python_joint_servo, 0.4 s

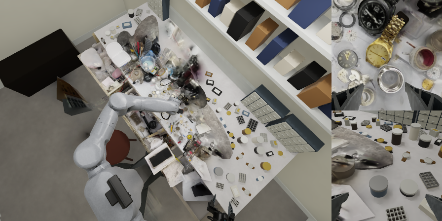R joints -13 21 -19 -112 69 -1 17, 371 -393 204, 78 32 -54, 40 -92 4, 82. L joints 18 -52 5 -71 -151 19 65, 514 220 59, 18 11 -98, 50 -87 0, 45. Camera 262 -3 1187, 17 22 -96, 79 -61 0
right.servo_j([-0.226, 0.372, -0.339, -1.953, 1.209, -0.009, 0.304])
right.gripper.move(0.082)
left.servo_j([0.316, -0.915, 0.083, -1.247, -2.636, 0.323, 1.132])
left.gripper.move(0.045)

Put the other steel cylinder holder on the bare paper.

left.servo_j([0.312, -0.943, 0.082, -1.220, -2.637, 0.334, 1.133])
